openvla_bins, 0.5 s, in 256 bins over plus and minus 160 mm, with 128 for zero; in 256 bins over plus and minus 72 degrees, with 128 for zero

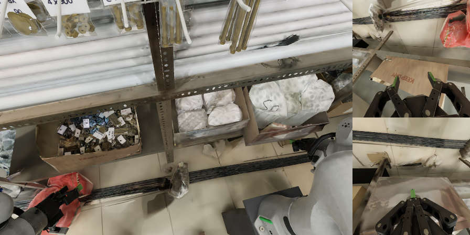R 588 123 944, -16 -4 99, -94 32 -14, 0. L -455 308 834, 27 -31 91, -91 22 35, 88. Camera 1002, 0 -44 -90

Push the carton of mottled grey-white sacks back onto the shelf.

126 114 134 128 128 128 0 128 128 128 128 128 128 255
